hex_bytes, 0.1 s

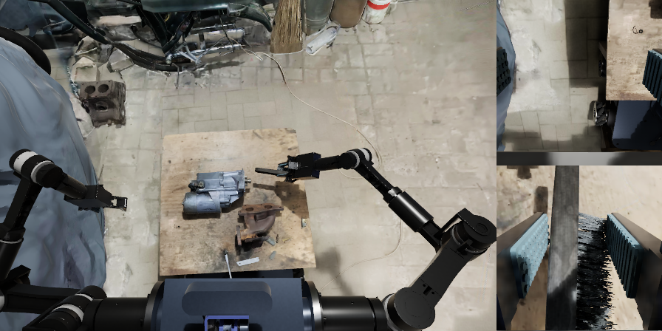R 120 1206 459, -55 81 21, 14 -16 98, 40. L -489 1025 251, 0 100 1, 100 0 5, 84. Camera 1346, -2 93 37, 100 2 0

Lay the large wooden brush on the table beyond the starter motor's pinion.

7D47F9835800800800FFF800800800800800800000
